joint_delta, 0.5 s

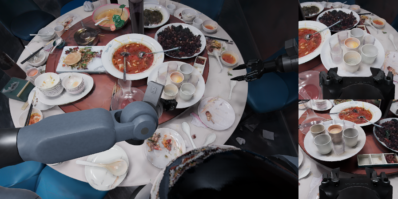R joints -147 21 120 89 49 -19 -71, 367 -527 258, 53 48 -70, 67 -74 0, 63. L joints 127 66 -110 -125 -140 18 -50, 385 -162 289, 46 -55 -70, -77 -64 1, 81. Camera 91 48 886, 45 -21 -87, -43 -90 0

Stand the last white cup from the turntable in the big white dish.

R500500500500500500500501 L495496497494497501498499
